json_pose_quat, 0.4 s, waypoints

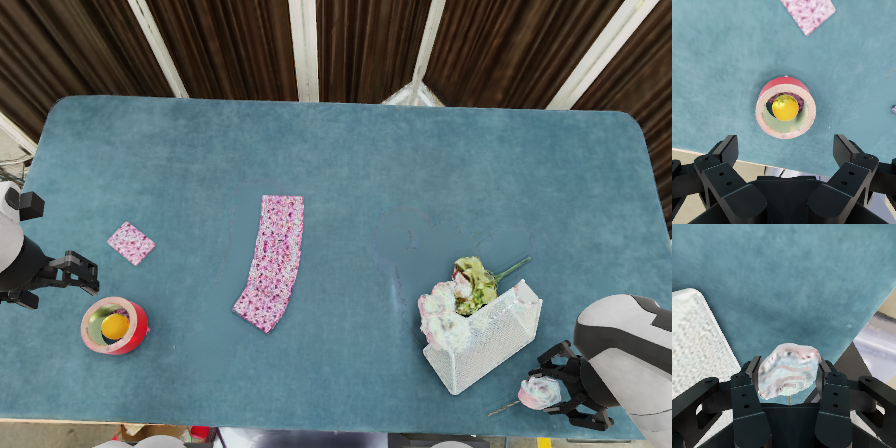R 155 -406 56, -14 34 -93, -93 -37 0, 45. L 279 373 181, -16 -7 -98, 25 -97 3, 85. Camera 154 -39 846, 35 0 -94, 2 -100 1
{"right": {"position": [0.155, -0.406, 0.056], "rotation": [0.104, -0.813, 0.550, 0.158], "gripper": 0.045}, "left": {"position": [0.279, 0.373, 0.181], "rotation": [0.026, 0.988, 0.125, -0.085], "gripper": 0.085}}

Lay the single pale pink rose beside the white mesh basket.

{"right": {"position": [0.150, -0.407, 0.054], "rotation": [0.104, -0.813, 0.550, 0.161], "gripper": 0.005}, "left": {"position": [0.280, 0.374, 0.179], "rotation": [0.027, 0.988, 0.125, -0.086]}}
